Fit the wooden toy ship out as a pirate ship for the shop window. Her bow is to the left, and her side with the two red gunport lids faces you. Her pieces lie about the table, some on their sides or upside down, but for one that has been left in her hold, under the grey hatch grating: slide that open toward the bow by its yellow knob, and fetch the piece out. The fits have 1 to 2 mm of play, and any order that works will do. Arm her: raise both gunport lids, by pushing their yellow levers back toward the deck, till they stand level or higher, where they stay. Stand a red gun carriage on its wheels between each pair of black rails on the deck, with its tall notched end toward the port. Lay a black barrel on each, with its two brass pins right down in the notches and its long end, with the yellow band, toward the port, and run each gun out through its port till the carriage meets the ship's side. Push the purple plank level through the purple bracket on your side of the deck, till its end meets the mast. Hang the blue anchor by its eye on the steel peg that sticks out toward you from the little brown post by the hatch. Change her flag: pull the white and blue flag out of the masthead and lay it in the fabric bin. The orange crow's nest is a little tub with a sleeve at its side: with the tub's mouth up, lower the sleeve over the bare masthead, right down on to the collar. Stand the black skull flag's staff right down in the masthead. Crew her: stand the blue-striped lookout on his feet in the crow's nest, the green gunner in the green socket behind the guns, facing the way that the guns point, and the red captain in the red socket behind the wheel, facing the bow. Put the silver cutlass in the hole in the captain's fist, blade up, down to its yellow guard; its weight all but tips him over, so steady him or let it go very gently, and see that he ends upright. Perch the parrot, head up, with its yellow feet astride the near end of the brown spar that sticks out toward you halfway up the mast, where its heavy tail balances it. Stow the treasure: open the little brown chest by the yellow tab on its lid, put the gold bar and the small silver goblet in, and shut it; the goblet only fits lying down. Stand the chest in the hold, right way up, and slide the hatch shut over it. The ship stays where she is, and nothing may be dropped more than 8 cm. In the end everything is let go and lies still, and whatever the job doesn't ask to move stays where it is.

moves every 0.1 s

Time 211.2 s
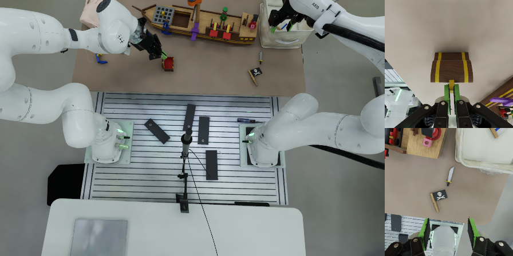C575 R596687407500600501599500513063e633623295 L472729403549587498504500600008e367619329

L498499500500500490492
L494500501500500487492
L493500499500500487492
L496500500500500487492
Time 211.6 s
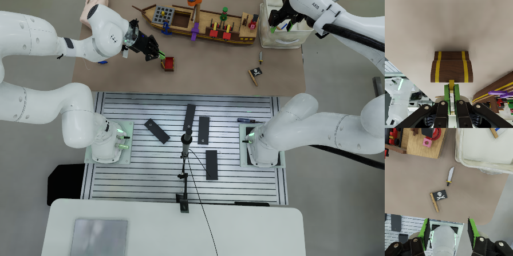C575 R596687407500600501599500513063e633623295 L470729403563578498504500600008e359622331

L496500501500500486492
L497501501499500492492
Le498502501
L502500501
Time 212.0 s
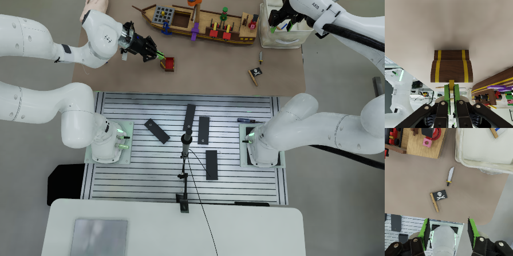C575 R596687407500600501599500513063e633623295 L469729403570571497504500600008e351627333

hold
hold
hold
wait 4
L500500501500500500518
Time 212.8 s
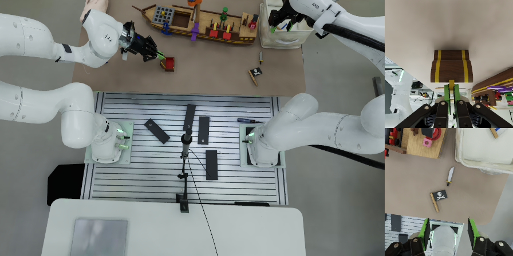C575 R596687407500600501599500513063e633623295 L469729403570572497504500600008e353626333

L500499501500500500518
L500499500500500500518
L500500499500500500509
L494489500
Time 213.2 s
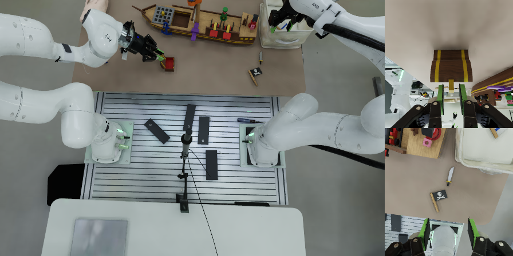C575 R596687407500600501599500513063e633623295 L469728404570572497504500600027e352626332

L487479500
L479474502501500502500
L476478503502501503500
L464491512505504511500
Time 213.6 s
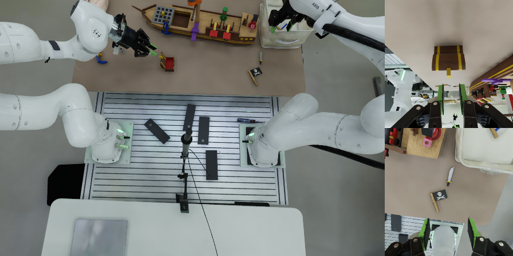C575 R596687407500600501599500513063e633623295 L460720405567574499506497600027e351625321

L452500520508506518500
L440506527510507524500e532484479
L439506527510509524500e532485485
L437506528509510525500
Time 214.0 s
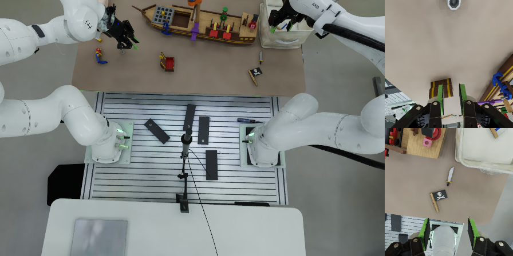C575 R596687407500600501599500513063e633623295 L436723416540592504520486597027e362620313

L435505529509510525500
L437505529508510525500
L436506529507510525500
L436506530506510526500
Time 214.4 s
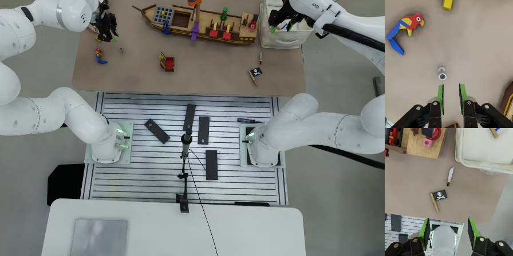C575 R596687407500600501599500513063e633623295 L408726429506599512540487591027e371617315

L437504529505510526500e529492515
L444504526504509524500e527494516
L450503525503508521500
L466510518502505514500
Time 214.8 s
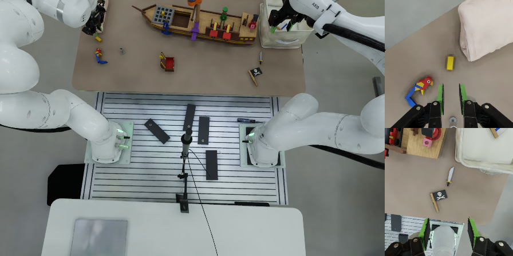C575 R596687407500600501599500513063e633623295 L386728439476596517554498584027e381615322

L476517513502503508500
L489521507501501503500
L494519504
L499510503
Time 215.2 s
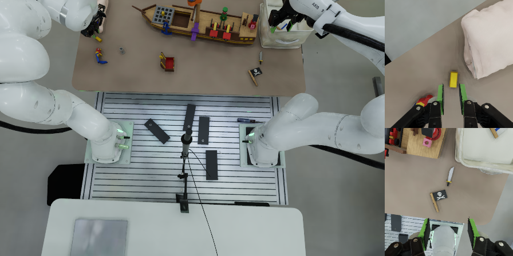C575 R596687407500600501599500513063e633623295 L381736441471594518555501583027e385615328

L501503502
L501498501
L501498501
L501498501
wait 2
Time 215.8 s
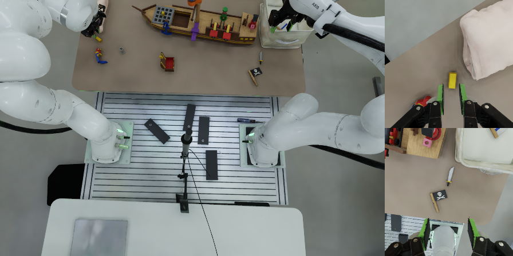C575 R596687407500600501599500513063e633623295 L381736442471594519555500583027e385615329

hold
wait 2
L499504501502505498500
L497507502504509496500
L496511501504506496500
